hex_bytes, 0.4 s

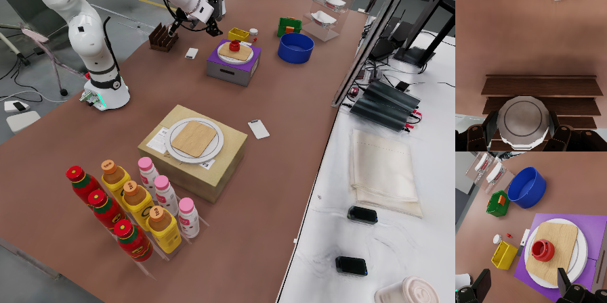R 1 557 1129, 56 63 54, 8 61 -79, 82. L -282 766 1441, -53 84 13, -24 0 -97, 62. Camera 841, 5 80 59, 100 -6 0

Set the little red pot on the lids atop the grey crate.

7DC8997FA9FC96353D0B1806809808800800800BC0
